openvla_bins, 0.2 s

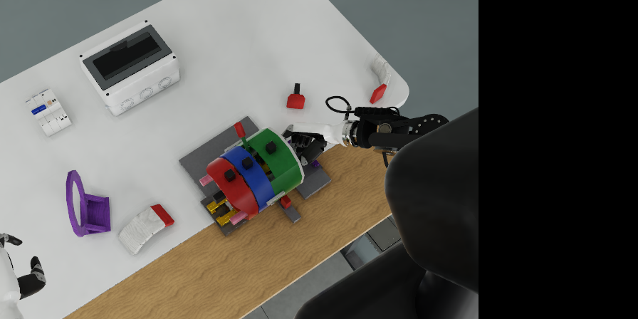R 100 2 1221, -80 59 -14, -59 -71 39, 11, tips -109 119 150, -122 158 165, -106 114 121, -122 112 104, -143 110 95. L -344 149 904, 31 -41 86, -66 -74 -11, 29, tips 48 112 187, 51 176 197, 52 125 145, 71 130 131, 93 133 126. Camera 1173, 0 -42 -91

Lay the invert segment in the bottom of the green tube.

128 128 128 128 127 128 77 127 126 129 127 132 128 128 128 128 128 128 128 128 128 128 128 128 128 128 128 128 85 128 128 128 128 128 128 128 128 128 128 128 128 128 128 128
